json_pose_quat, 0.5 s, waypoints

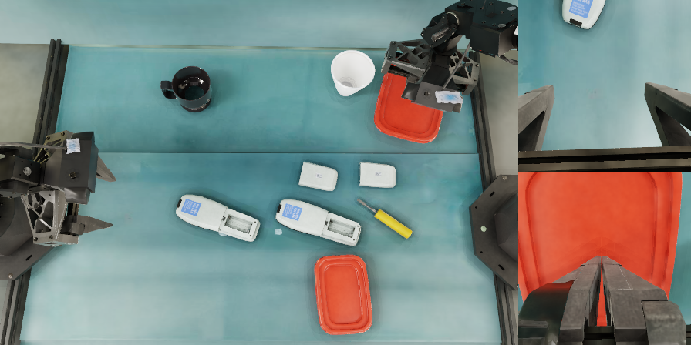R 248 -269 60, -9 3 -99, 27 96 1, 0. L 10 240 157, 2 -46 -89, -100 -4 0, 66. Camera -144 7 835, 29 1 -96, 2 -100 0
{"right": {"position": [0.248, -0.269, 0.060], "rotation": [0.049, -0.134, -0.990, -0.010], "gripper": 0.000}, "left": {"position": [0.010, 0.240, 0.157], "rotation": [0.167, 0.701, -0.672, 0.171], "gripper": 0.066}}

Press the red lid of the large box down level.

{"right": {"position": [0.245, -0.272, 0.057], "rotation": [0.053, -0.134, -0.990, -0.007]}, "left": {"position": [0.010, 0.241, 0.157], "rotation": [0.167, 0.701, -0.672, 0.172], "gripper": 0.067}}
